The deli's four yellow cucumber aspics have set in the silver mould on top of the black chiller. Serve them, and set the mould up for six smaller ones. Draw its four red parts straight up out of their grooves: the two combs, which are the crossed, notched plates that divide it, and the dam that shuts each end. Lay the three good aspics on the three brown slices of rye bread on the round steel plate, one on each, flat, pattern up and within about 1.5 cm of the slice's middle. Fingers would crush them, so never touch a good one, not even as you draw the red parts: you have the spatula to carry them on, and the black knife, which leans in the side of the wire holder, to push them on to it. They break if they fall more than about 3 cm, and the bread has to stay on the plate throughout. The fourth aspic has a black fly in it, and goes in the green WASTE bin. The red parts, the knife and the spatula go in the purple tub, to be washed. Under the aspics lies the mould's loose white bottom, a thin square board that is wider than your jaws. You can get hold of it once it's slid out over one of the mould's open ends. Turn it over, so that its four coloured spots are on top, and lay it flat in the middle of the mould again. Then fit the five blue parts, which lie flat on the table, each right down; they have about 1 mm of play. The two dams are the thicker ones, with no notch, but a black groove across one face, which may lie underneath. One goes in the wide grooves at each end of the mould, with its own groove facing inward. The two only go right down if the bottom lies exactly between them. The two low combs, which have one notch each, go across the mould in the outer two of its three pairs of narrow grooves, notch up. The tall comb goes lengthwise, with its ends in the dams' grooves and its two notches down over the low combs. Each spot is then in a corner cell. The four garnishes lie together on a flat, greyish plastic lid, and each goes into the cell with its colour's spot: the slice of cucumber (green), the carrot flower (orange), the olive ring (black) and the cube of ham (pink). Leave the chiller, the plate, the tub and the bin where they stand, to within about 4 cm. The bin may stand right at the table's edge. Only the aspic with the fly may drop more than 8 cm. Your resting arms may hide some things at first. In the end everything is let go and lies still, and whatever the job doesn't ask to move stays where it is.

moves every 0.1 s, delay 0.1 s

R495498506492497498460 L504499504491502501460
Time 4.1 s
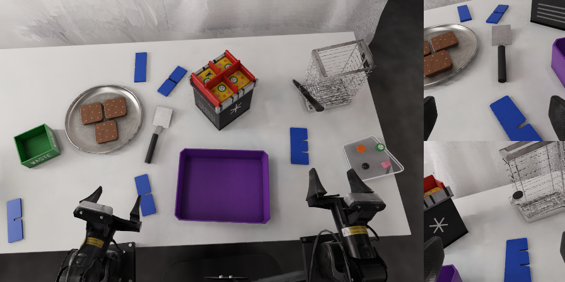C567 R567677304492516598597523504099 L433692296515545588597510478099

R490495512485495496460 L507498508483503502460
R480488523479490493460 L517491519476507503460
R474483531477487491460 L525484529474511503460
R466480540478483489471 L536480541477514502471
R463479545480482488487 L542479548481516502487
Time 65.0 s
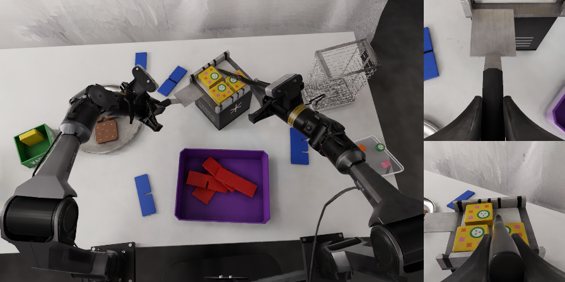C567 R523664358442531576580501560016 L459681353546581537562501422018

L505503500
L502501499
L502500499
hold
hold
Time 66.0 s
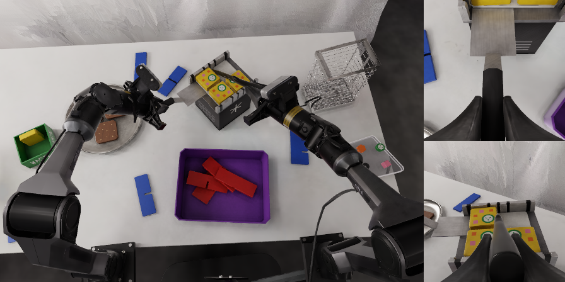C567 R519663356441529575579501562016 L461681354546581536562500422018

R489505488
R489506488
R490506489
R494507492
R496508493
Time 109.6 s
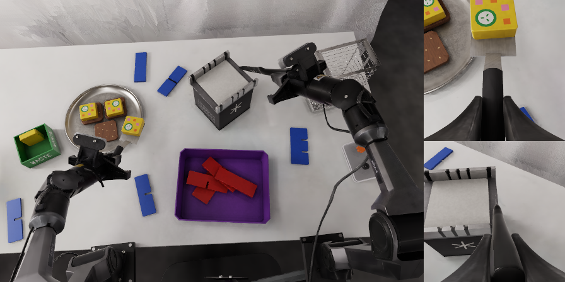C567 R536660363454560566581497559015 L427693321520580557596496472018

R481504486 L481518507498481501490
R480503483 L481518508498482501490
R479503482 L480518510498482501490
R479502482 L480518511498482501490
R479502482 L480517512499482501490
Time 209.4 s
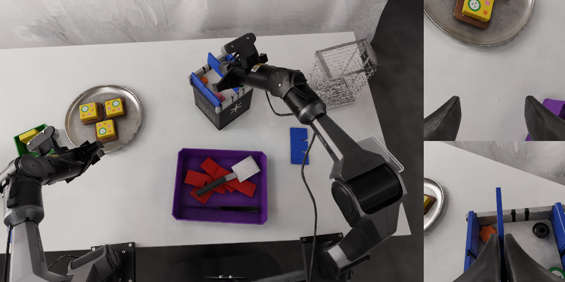C567 R502666374446559560578507562005 L414682316514589543583466544056

R513521522506501496497 L435531478484499509500
R509508515506502499497 L434529478484500507500
R506499511505503501497 L434527479484502506500
R504494508503503502497 L434527479485504504500
R503493507503503502497 L435527478485505503500
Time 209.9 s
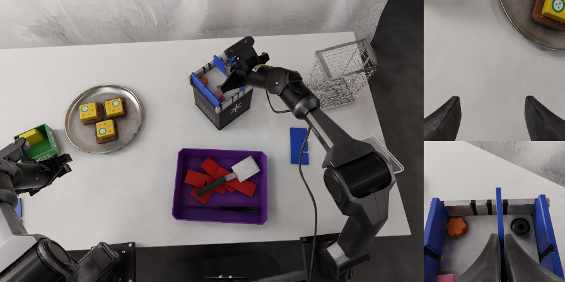C567 R505674379450561561577499564004 L388692308504596527585482550056

R503494506503503502497 L435527478486507503500
R503494506503503502497 L436527478486509503500
R503495505502502502497 L436527478487510502500
R502496503 L436527477488511502500
R502498502 L441525478489512502500
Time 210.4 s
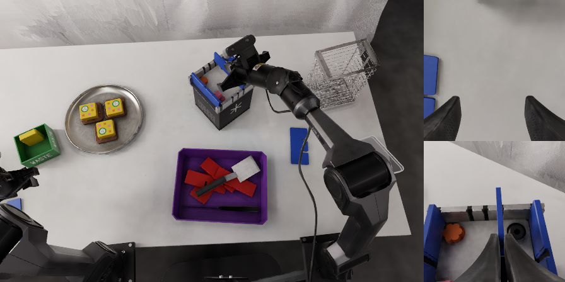C567 R506673381450559563578499563004 L363701302502599513589492544056

L445524479490512502500
L456520482491510502500
L464517483492509501500
L480512487494506500500
L491508491496503499500
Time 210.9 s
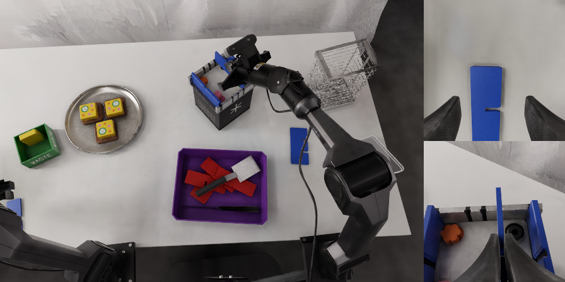C567 R506673381450559564578499562004 L341709295499600503595500531056

L499506493497501499500
L501505494497500499500
L501505494497500499500
L501505494497500499500
L501505495
L501504496
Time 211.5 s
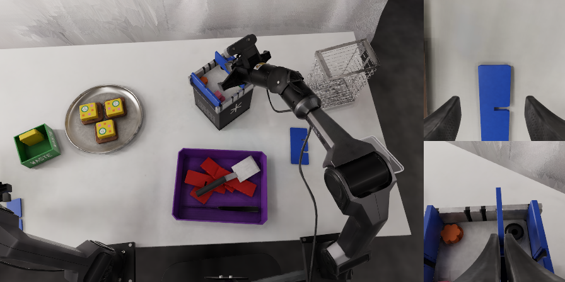C567 R506673381450559564578499562004 L340710294499600502596501529056

L501503497
L501501498
L501501499
hold
hold
hold
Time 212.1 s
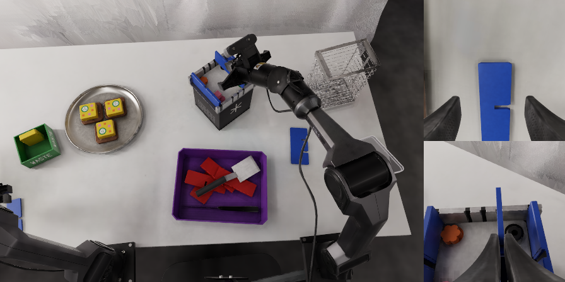C567 R506673381450559564578499562004 L340710294500600500596500528056

R499502500501500501497 L501506500
R499505500502500502497 L501512500
R500508499 L500517500
R501512497 L499519501
R502512496 L498518502
R502510496 L497518502
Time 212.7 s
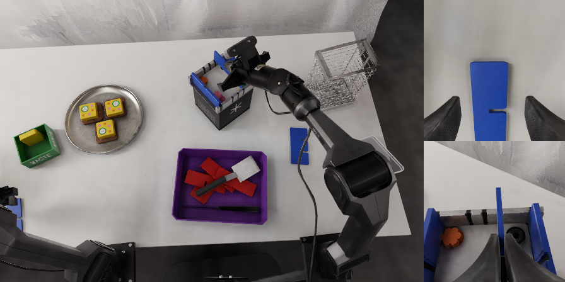C567 R506674381448556565578499562004 L341716293502600499596498529056

R502510496498500498497 L497518502
R501511496497499497497 L497518503
R501514496496499497497 L497516503
R500516495495499496497 L497515503
R500518496495498496497 L497513503
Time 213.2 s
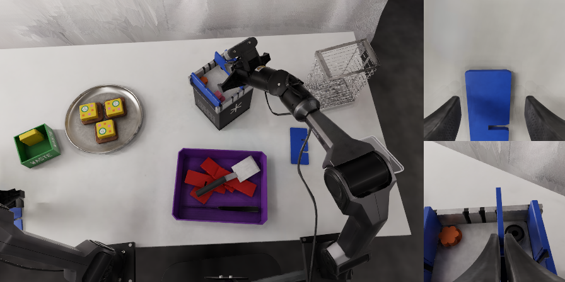C567 R506675381449556566579500561004 L342722292502600499596498529056

R499520495494498496497 L497512503
R499519495495498496497 L497509503
R499519495495498496497 L497505502
R499520496494498496497 L498502502
R499519496494498496497 L498501502
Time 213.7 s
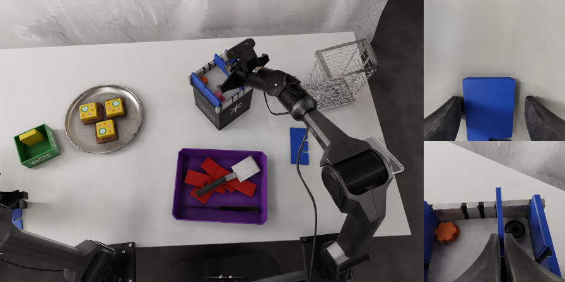C567 R506678382451559564579499562004 L341727292502600499596499529056

R499517497494498496497 L498501503
R498515497494499496497 L498501503
R499512496495499497497 L498501502
R499511496496499497497 L498501502
R500512496497498497497
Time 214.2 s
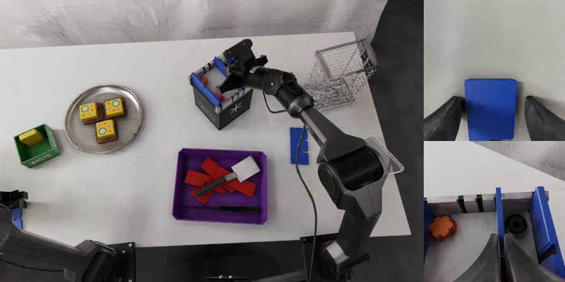C567 R506680382452562562579499562004 L341727292501600499596499529056

R499511496497499498497
R499511495497499498497
R499511495497499498497
R500511496497499498497
R500510496497499498497
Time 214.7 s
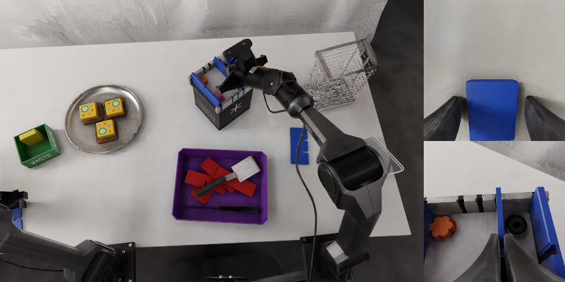C567 R506680382452563562579499562004 L341727293500600499596500529056

R500510496497499499497
R500510496497499499497
R499502497499499500515 L500501500500500499460
R499494499501500502515 L500501500500500499460
R502479497502501502511 L502500499499500499460
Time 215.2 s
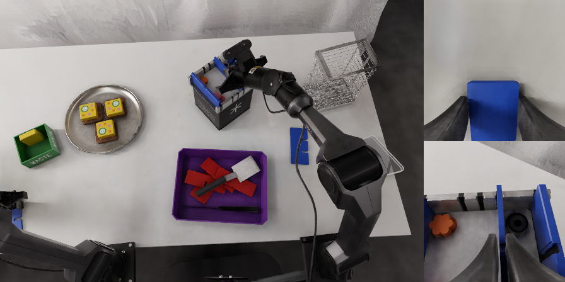C567 R505682381453565560578499562012 L340727293500600500596500529042

R505456498505501503500 L502500500499500499460
R506439496505502503500 L502500500500500499460
R508428496507502503500 L501500500500500499460
R496438491504500506508 L501485500
R484454485500498508508 L501470499
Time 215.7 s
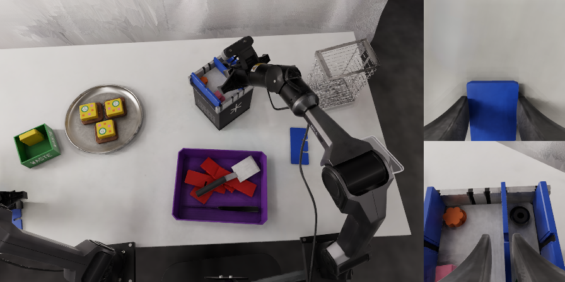C567 R507677378453567557577500563018 L340727293500600500596500529041

R465474475495495511500 L511462503501497498490
R451484468491494514500 L517455508504494498490
R441488462489492517500 L534460517507489495490
R439491462488492517500 L549467524509485491490
R440495463487492517500 L561473528510482488490
